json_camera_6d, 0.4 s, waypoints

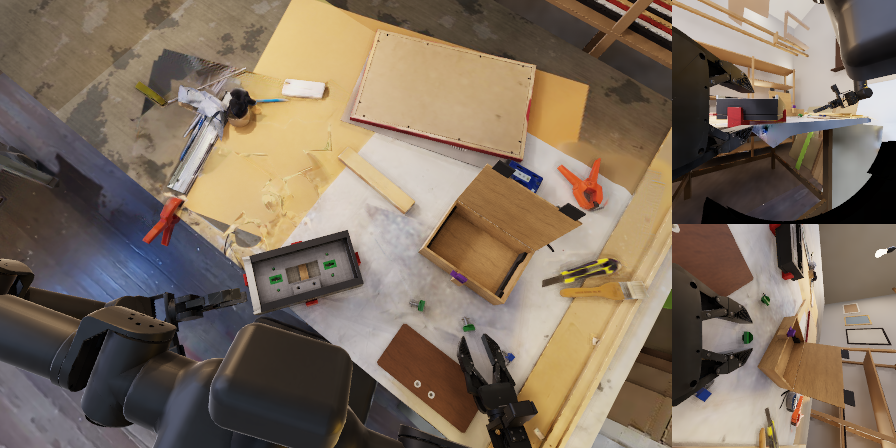R 340 281 876, -12 -77 62, 99 -11 5, 49. L -236 179 902, 97 -23 8, -1 29 96, 65. Camera 957, 1 -29 -96
{"right": {"position": [0.340, 0.281, 0.876], "rotation": [-0.036, -0.625, -0.779, 0.992, -0.115, 0.047], "gripper": 0.049}, "left": {"position": [-0.236, 0.179, 0.902], "rotation": [0.240, 0.930, -0.278, -0.014, 0.289, 0.957], "gripper": 0.065}}

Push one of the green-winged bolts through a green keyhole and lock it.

{"right": {"position": [0.337, 0.270, 0.904], "rotation": [-0.038, -0.623, -0.781, 0.992, -0.116, 0.045], "gripper": 0.048}, "left": {"position": [-0.235, 0.178, 0.902], "rotation": [0.241, 0.930, -0.278, -0.014, 0.289, 0.957], "gripper": 0.066}}
